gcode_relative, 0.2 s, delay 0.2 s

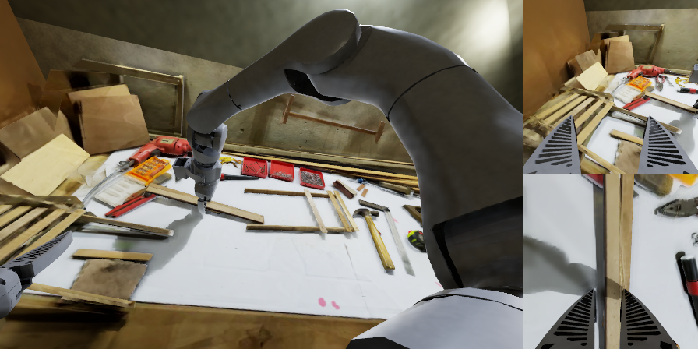R 573 -126 27, 19 -8 -98, 84 -50 20, 43. L 381 239 208, 87 0 -50, 0 -100 0, 119. Base. Head -26 41. Camera 51 0 617, 68 -42 -61, -37 -90 21

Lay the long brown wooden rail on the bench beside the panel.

T1 G91 G1 X-0.3 Y-0.1 Z0.6 A0.0 B0.0 C0.0 S23.0
